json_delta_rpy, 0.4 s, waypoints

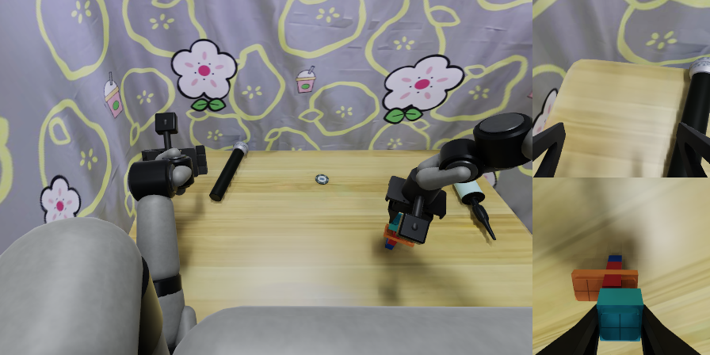R 392 -229 93, -1 0 -100, 44 90 -1, 31. L 554 274 127, 83 11 -55, 14 -99 0, 89. Base. Camera 64 60 569, 69 0 -72, 0 -100 0

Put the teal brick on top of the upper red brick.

{"right": {"position": {"x": 1.3, "y": -0.5, "z": -5.1}, "grip": 0.00}, "left": {"position": {"x": 0.0, "y": -0.2, "z": -0.2}, "rotation": {"roll": -0.1, "pitch": 0.0, "yaw": -0.1}}}
